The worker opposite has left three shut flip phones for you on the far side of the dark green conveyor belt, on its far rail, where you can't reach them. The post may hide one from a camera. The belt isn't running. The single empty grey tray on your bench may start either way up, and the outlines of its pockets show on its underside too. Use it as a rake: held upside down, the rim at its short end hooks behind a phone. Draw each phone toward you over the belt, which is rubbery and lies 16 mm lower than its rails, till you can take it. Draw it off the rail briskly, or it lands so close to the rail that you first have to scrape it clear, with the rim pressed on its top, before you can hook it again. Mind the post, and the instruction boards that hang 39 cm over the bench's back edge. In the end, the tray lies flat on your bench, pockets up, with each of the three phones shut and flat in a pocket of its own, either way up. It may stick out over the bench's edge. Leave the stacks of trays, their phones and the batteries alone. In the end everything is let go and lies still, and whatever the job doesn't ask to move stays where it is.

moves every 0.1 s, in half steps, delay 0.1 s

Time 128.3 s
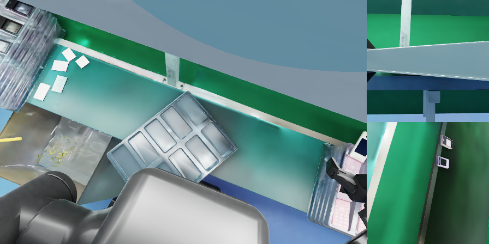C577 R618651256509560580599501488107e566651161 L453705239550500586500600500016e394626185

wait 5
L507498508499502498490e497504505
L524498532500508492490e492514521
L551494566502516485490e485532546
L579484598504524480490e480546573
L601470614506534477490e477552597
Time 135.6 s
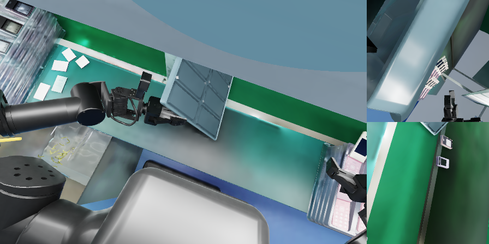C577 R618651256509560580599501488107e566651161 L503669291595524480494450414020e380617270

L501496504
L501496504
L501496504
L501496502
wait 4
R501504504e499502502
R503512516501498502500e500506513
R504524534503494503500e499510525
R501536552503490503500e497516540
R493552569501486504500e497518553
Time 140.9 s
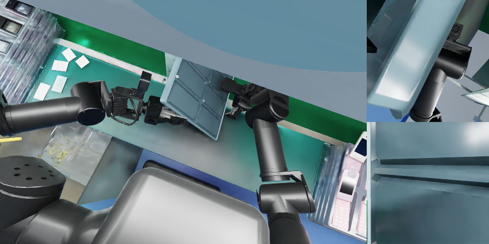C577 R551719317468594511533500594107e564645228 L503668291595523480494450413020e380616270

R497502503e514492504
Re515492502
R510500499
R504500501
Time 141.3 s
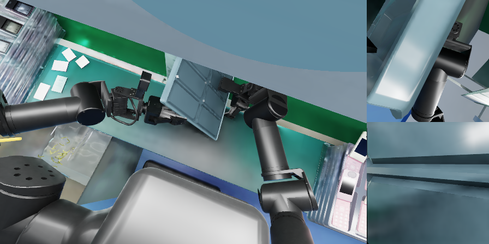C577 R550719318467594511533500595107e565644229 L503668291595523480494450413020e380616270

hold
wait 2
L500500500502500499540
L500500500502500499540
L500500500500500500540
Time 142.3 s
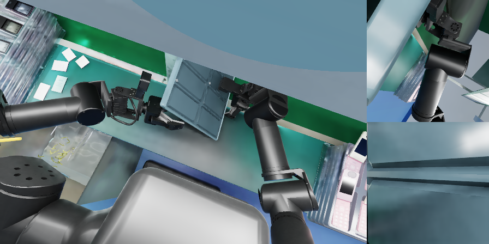C577 R551719318467594511533500594107e565644229 L503668291595523480494451413069e380616269

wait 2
L504504499498486501500
L508508498494472502500
L507510488490468501500
L507512488490468501500
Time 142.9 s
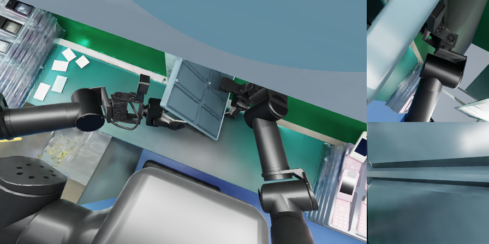C577 R551719318467594512533500594107e565644229 L504669292597524494507450414069e379617268

L507512488490468501500
L509510489490468501500
L511508488489468499500
L511508488491468498500
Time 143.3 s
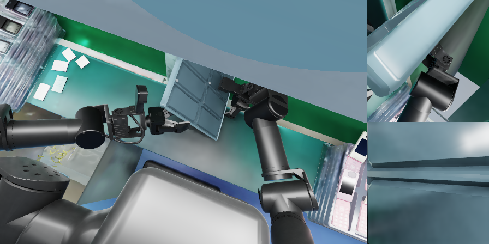C577 R551719318467594512533500594107e565644229 L505671292595526517529445421069e378619264

L514510490491470498500
L514510492491470498500
L513508494492468500500
L515508494489468499500
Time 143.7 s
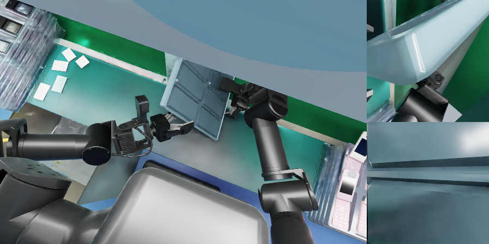C577 R551719318467594512533500594107e565644229 L507674292587528541549442435069e381628258

L515506495491468498500
L515508495491466498500
L516508497491466498500
L516510499491468498500
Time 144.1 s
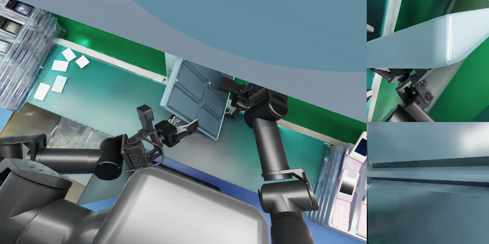C577 R551719318467594512533500594107e565644229 L509675293574531560564439453069e387638251

L517508501491470498500
L515508500491474498500
L513506500494480500500
L509506502496482499500
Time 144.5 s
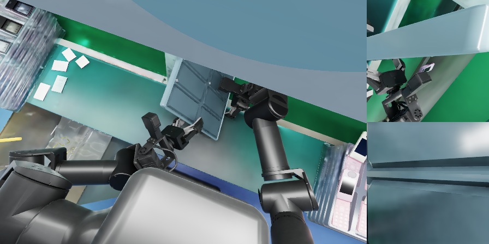C577 R551719318467594512533500594107e565644229 L511676293562534570571437467069e394646244

L509504503496482499500
L509506503496482499500
L509502503498484499500
L506502500498492499500
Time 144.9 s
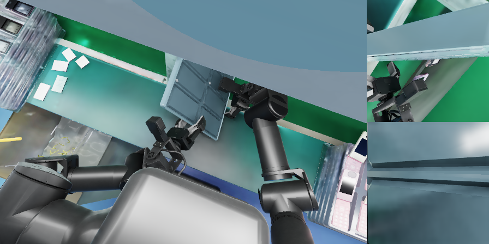C577 R551719318467594512533500594107e565644229 L513678294552536577575437479069e401651240

hold
hold
hold
L499508502
L498514501501498498500
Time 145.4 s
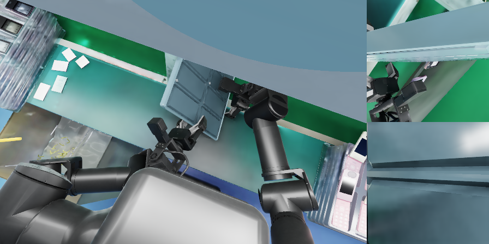C577 R551719318467594512533500594107e565644229 L513678294552536578574436480069e403652238

L498514501
L498512499501498496500
L498510499
L498514499
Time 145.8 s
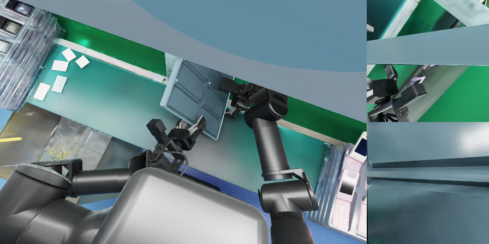C577 R551719318467594512533500594107e565644229 L512680294552534579573435481069e403652237

L500510500501500498500
L500506500
L499504498500500500460
L499502498500500500460
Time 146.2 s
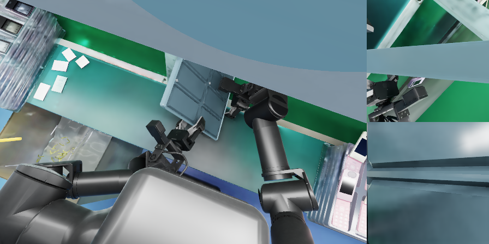C577 R551719318467594512533500594107e565644229 L512682294552533579572434480064e403652236

L500500500500500500460
L502500499500500500460
L502500499500500500472
L500500500500500500485
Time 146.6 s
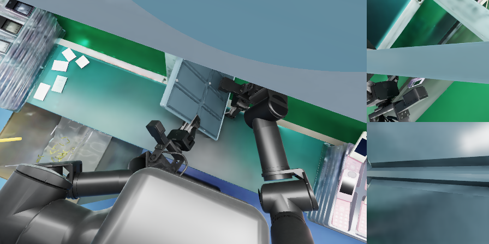C577 R551719318467594512533500594107e566644229 L512682294552533579572434481017e403652236

L500500500500500500484
L500500500500500500484
L500500500500500500484
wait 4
R521490487500502500500
R543478477501506502500
R555472467501512504500
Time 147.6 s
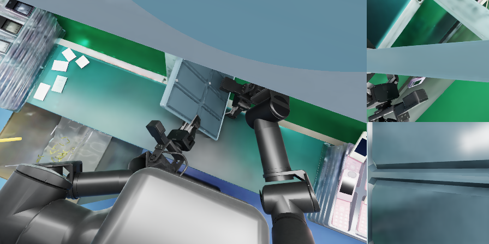C577 R553717317467594512534500594107e567645227 L512682294552533579572434481017e403653236

R552470464504514505500
R555458452507522508500e546516422
R564446441507530510500e545516405
R565444439511532509500
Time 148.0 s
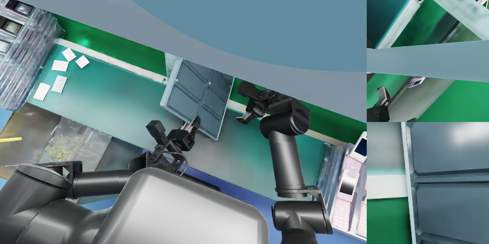C577 R564708309465591520547498588107e575648214 L512682294552533579572434481017e403653236

R555444440512534511500
R551448441511534509500
R550448443513534509500
R550448443513534509500
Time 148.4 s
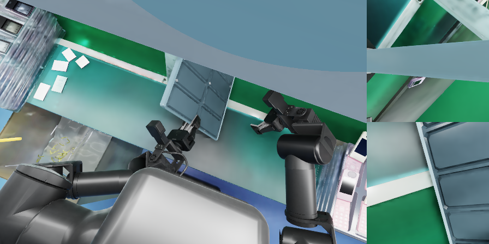C577 R576696298465586537567495574107e578651196 L512682294552533579572434481017e403653236

R550448443512534507500
R550446443512534507500
R550446443512536507500
R552446443514536506500
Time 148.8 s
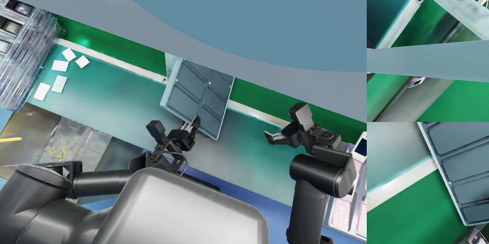C577 R586685287472580553583493555107e575653182 L512682294552533579572434481017e403653236

R552444443514534506500
R556444442512534507500
R558442443514536506500
R561440440514536506500
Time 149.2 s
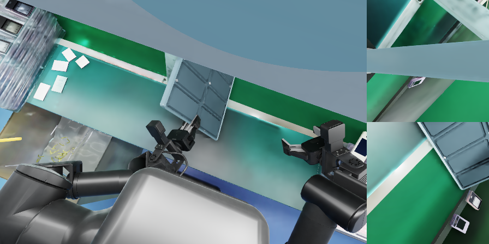C577 R597673276484573566595492531107e568654173 L512682294552533579572434481017e403653236

R565438437513534509500
R565438439513534509500
R566438441515536508500
R558440441515534508500
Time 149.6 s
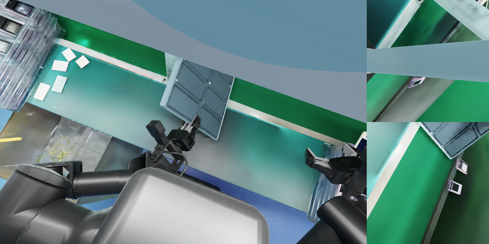C577 R610660264498566575600496506107e563655170 L512682294552533579572434481017e403653236

R552440445514534506500e493502498
R530462468509520502500e499500498
R510486491504506499500
hold
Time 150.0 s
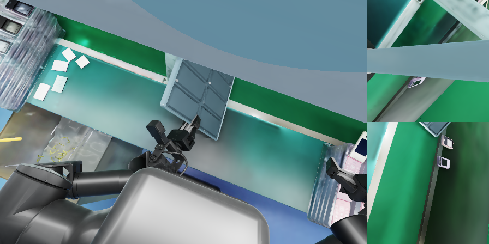C577 R618651256509560579599500488107e561656170 L512682294552533579572434481017e403653236

hold
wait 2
L512472497502500487490
L524442495505500475490
L517456495503498482490
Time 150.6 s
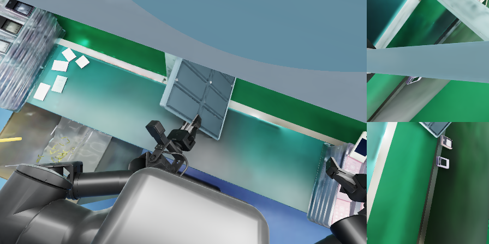C577 R618651256509560579599500488107e561656170 L514679294554530579569430480017e404653236

L508484498
hold
hold
hold
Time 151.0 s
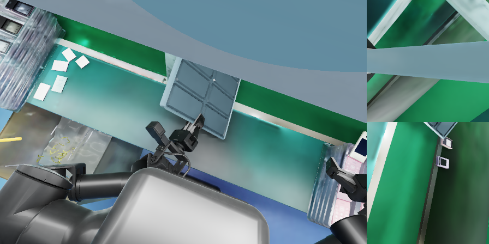C577 R618651256509560580599500488107e561656170 L515675294554526580565427480017e406654235

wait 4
L504500501499502498490e501500502
L519502501493504492490e509504503
L537504504486504481490e522510504
L552500506483504472490e535514504
L561498509480504466490e543516506
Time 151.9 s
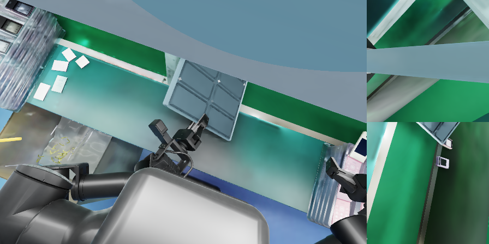C577 R618651256509560580599500488107e561656170 L522676294560526576554417485017e410655235

L568494511478504463490e550518508
L569488513478502461490e555516509
L567486514478500461490e555514511
L561486515480498462490e555512511
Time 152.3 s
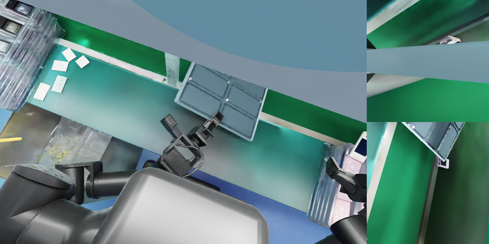C577 R618651256509560580599500488107e561656170 L534676295567521571532405498017e418658236

L555486515483496465490e553510509
L546486514486496473490e546508507
L534488511488496481490e535504506
L521492508494498487490e521502506
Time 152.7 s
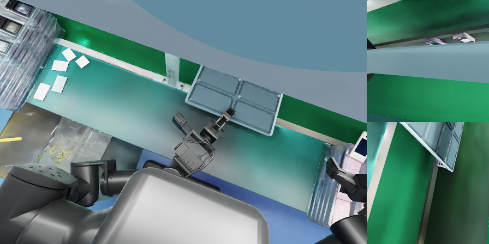C577 R618651256509560580599500488107e561656170 L544673298569514571508401512017e427660237

L509496503e507500504
hold
hold
hold
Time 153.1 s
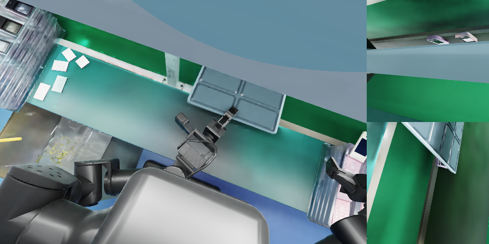C577 R618651256509560580599500488107e561656170 L545673298569513571505401513017e430660239

hold
L512504519498500501490e514500512
L538510566495498506490e544498543
L566506624492496507490e582490578
L584482663489494505490e605476600
L585458669488494503490e610460605
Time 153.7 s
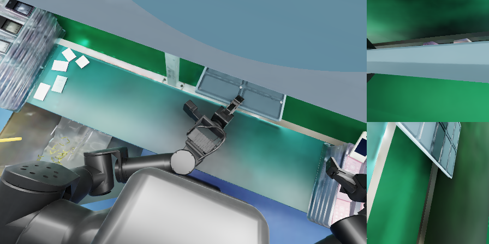C577 R618651256509560580599500488107e561656170 L554678314568522570510403520017e440659247

L576440642489494499490e596454591
L550448592493496498490e563462558
L524468539e526482526
L507492508
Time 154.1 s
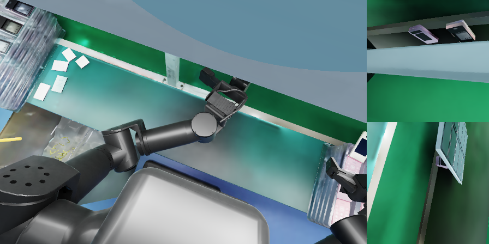C577 R618651256509560580599500488107e561656170 L567670337565527571510404528017e455652262

hold
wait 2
L500502500488500503490
L500502500476500509490
L501490502478500509490
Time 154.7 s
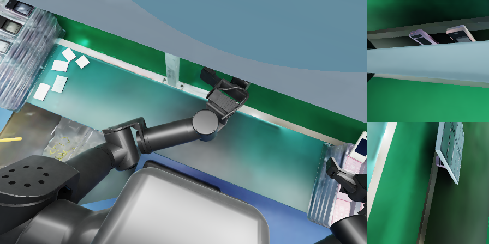C577 R618651256509560580599500488107e561656170 L567671337565534568513407534017e456651264

L503486503485500505490e501478539
L501494502492500502490e497482532
hold
L496506501
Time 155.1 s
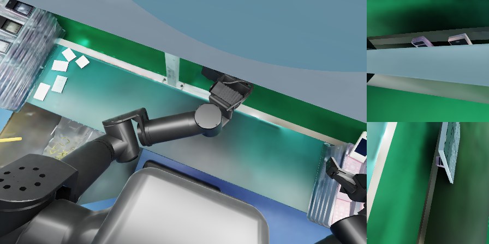C577 R618651256509560580599500488107e561656170 L568669338564542565515411543017e457648269

L498506499
L498506499
L498506499
L498504501
L498504501
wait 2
L498502494e499502498
L495496483497500503490e494504495
L489490464493504506490e489510491
L482486447490506507490e481514485
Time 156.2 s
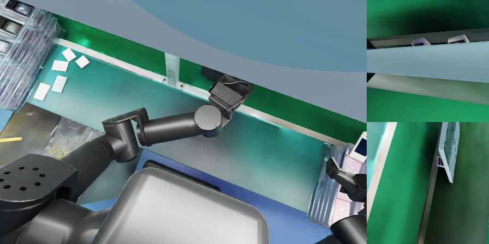C577 R618651256509560580599500488107e561656170 L567668336563544564517412544017e456648268

L474482433488504508490e475518480
L465474423487504506490e473518479
L458470414485506505490e468520476
L449468411483506505490e467520474
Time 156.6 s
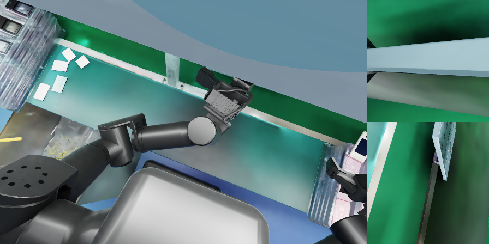C577 R618651256509560580599500488107e561656170 L559661320562554557524418551019e451652265

L444466410480504504490e469518472
L440464411480504502490e471516473
L440466416479504500490e472514475
L442468425481502499490e474512476
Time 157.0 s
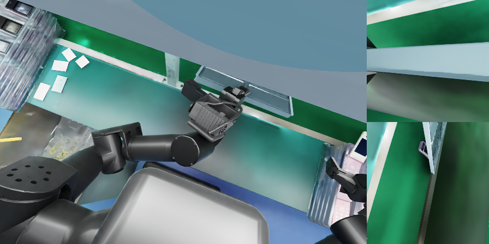C577 R618651256509560580599500488107e561656170 L548654305562562548528425561020e446655260

L452472437484502496490e479510479
L465478452488502495490e483506484
L476488474491500498490e489504491
L491496490e496502495
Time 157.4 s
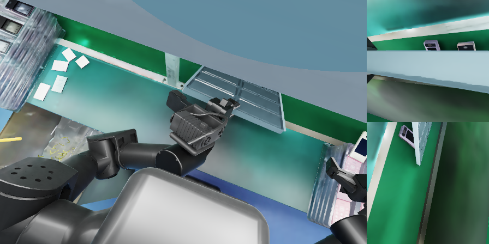C577 R618651256509560580599500488107e561656170 L539649293563566541528432567019e442656257

hold
hold
hold
hold
L498500501513500494490
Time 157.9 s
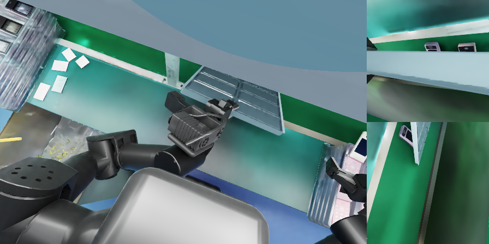C577 R618651256509560580599500488107e561656170 L538649292563566540528432568019e441656256

L498498501526500488490
L499504496530500489483
L501500498533502490484e458498498
L499496498519502494484e475496507
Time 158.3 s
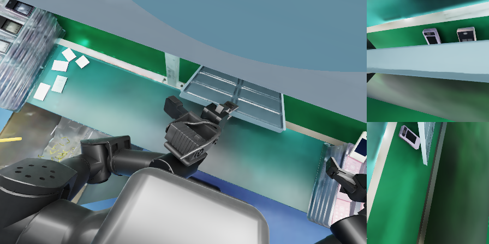C577 R618651256509560580599500488107e561656170 L538649293567554551522420556017e435657254

L499496498506502498484
L503488503
L503488503
L503486503
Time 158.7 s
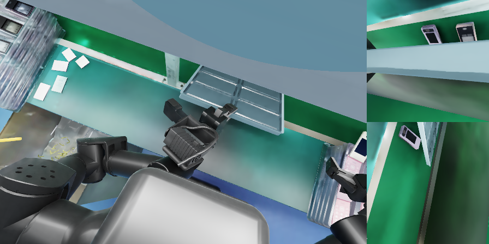C577 R618651256509560580599500488107e561656170 L538651292568552552522418553017e432657254

L503486503
L503490503
L501494502
hold
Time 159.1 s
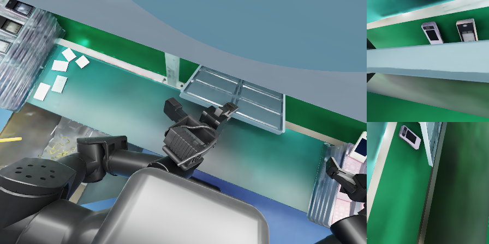C577 R618651256509560580599500488107e561656170 L538649293569550553521417552017e432657255

hold
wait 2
L501498502502498499490e501502498
L500494506506498498490e499502490
L501490512509498495490e496506480
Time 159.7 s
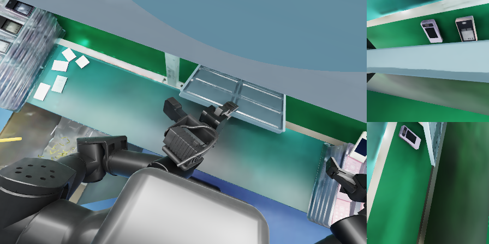C577 R618651256509560580599500488107e561656170 L538648293569549554520416550017e432657254

L499486519513496494490e493508471
L497482524517496493490e491510463
L495480526521496492490e488510453
L490482530522494491490e485510444
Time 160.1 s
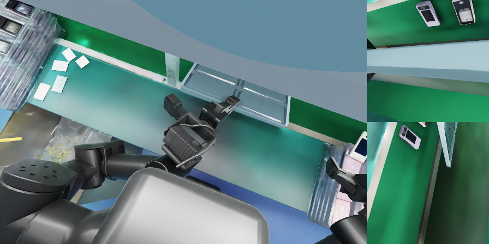C577 R618651256509560580599500488107e561656170 L539642298571535561514408537017e430659247

L487486527525494493490e483508436
L482490524527496494490e480506431
L478498519528498496490e476502426
L475508514529498498490e476498419
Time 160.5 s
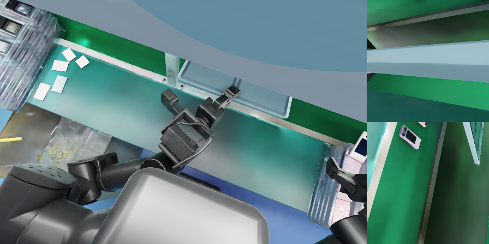C577 R618651256509560580599500488107e561656170 L537637303571518568508402518017e427660237

L473518502529502500490e475494416
L472532490525506501490e472488412
L468546478522510504490e471482410
L468560463521514506490e471474409
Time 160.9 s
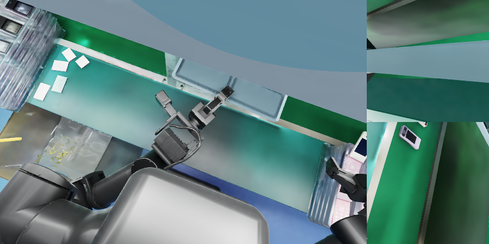C577 R618651256509560580599500488107e561656170 L533638302575500566506400494017e421658221

L464572450517516508490e469468411
L460584435509520508490e469462411
L453592420505524509490e470456413
L446596408498526509490e471450417
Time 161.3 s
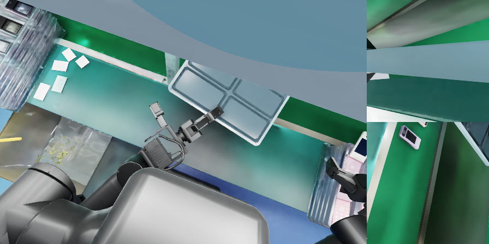C577 R618651256509560580599500488107e561656170 L527650290585494553506403478017e415652204

L438596395492528507490e472444421
L429590388487528506490e474440426
L422582385481526506490e476438432
L420570384476522505490e478438440
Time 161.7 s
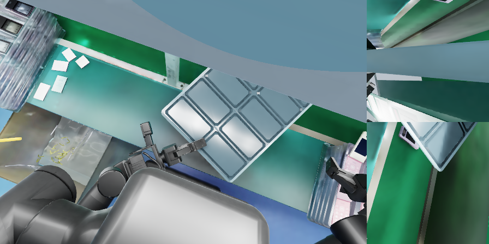C577 R618651256509560580599500488107e561656170 L515667267595498532504402481017e410641189

L418558387476520503490e480438446
L418544391473518502490e484440453
L421532402471514500490e487444458
L428520413473510500490e490448465
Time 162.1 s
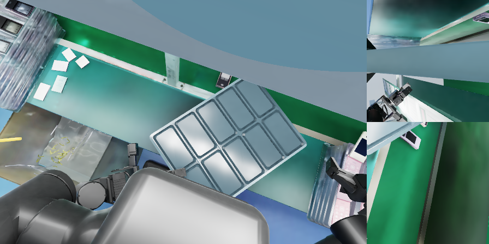C577 R618651256509560580599500488107e561656170 L499676244599502517502400497017e406630179

L437514427477508500490e491454471
L449508442481506499490e494464479
L463504459485504500490e495472485
L478502475490500501490e497482490
